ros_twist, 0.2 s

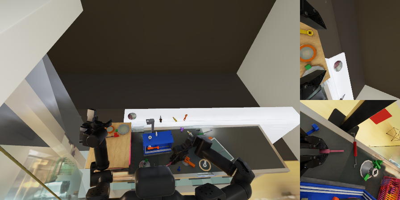R 340 -179 26, -24 46 -85, 88 47 0, 12. L 592 324 251, 79 -25 -56, -29 -96 2, 103. Camera -85 24 1179, 68 -4 -73, -3 -100 2

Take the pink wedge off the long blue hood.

right_twist: {linear: {x: 0.002, y: -0.002, z: -0.009}, angular: {x: 0.00, y: 0.00, z: 0.00}}
right_gripper: {position: 0.000}
left_twist: {linear: {x: 0.000, y: 0.000, z: 0.000}, angular: {x: 0.00, y: 0.00, z: 0.00}}
left_gripper: {position: 0.103}
